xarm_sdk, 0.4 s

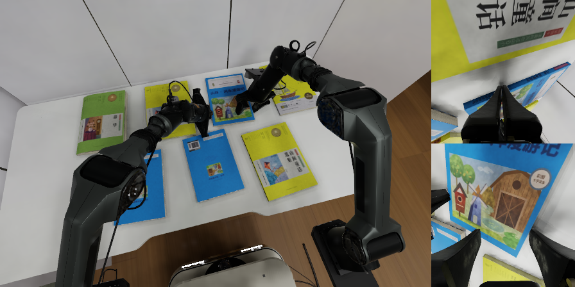R 468 -197 27, -8 39 -92, 17 -90 -39, 71. L 490 -61 16, 38 -46 -80, 90 -3 44, 0. Camera 93 9 664, 39 -9 -92, -23 -97 0
right.set_servo_cartesian([468.3, -196.6, 26.9, -156.8, 0.1, 10.9])
right.set_gripper_position(601)
left.set_servo_cartesian([490.3, -60.9, 15.5, 151.4, 23.7, 75.7])
left.set_gripper_position(0)

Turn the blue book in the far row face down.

right.set_servo_cartesian([457.5, -159.7, 81.7, -156.6, -10.8, 15.1])
right.set_gripper_position(593)
left.set_servo_cartesian([471.0, -83.7, 14.5, 152.1, 24.8, 73.9])
